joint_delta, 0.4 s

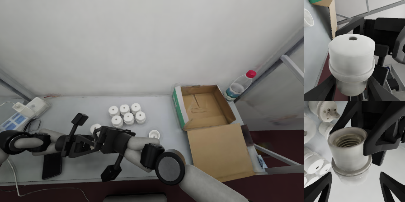R joints -26 49 -52 -122 -74 -14 -20, 433 47 164, 46 74 -49, -13 61 78, 66. L joints -26 44 -37 -84 66 51 -76, 394 69 135, -15 -99 3, -30 7 95, 39. Camera 299 -96 579, 53 -5 -84, -4 -100 3

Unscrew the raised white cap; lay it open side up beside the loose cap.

R519484495512446522529501 L496498498502500505495461
